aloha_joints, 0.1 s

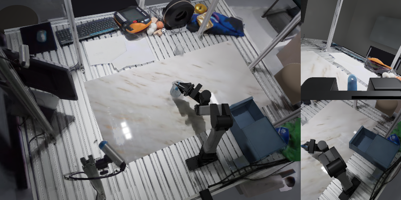R joints -16 112 44 78 -51 -12, 473 -2 147, 81 58 10, 53 -79 32, 12. Camera -87 587 1399, 36 -27 -89, -35 -93 14
[-0.275, 1.959, 0.759, 1.365, -0.895, -0.201, 0.17]

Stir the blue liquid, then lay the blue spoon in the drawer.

[-0.275, 1.946, 0.766, 1.352, -0.867, -0.155, 0.00]
